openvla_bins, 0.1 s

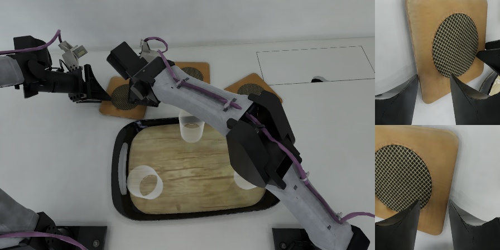R -146 -81 640, -25 -12 96, 96 12 26, 38. L -272 -89 639, 61 -7 79, 79 -5 -62, 43. Camera 576, -1 -40 -92

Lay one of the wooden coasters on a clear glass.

128 128 128 128 127 128 112 128 127 128 119 136 125 125
